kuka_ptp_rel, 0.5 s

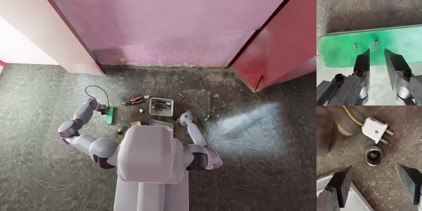R joints -69 57 6 99 107 -34 74, 282 -250 70, 0 0 -100, -50 -87 0, 59. L joints 27 -28 42 -58 4 -12 51, 370 509 75, 0 -14 -99, -100 4 0, 19. Camera 40 -36 1433, 30 2 -95, 4 -100 -1

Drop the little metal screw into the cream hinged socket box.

R: GRIP(57.6)
L: PTP_REL {A1 -0.20, A2 -1.43, A3 0.36, A4 1.88, A5 0.90, A6 -0.61, A7 -0.15}
L: GRIP(19.1)
